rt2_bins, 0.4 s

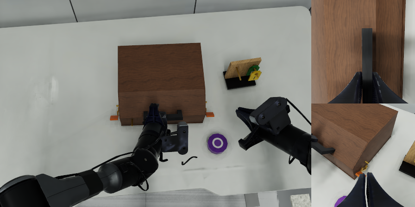R 285 -241 182, 66 48 -58, 59 -81 -1, 0. L 317 -53 95, 71 -27 -64, -67 1 -74, 9. Camera 23 -17 946, 37 -2 -93, -7 -100 0

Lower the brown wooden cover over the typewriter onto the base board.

0 128 128 128 128 128 128 255 127 128 126 128 129 127 169
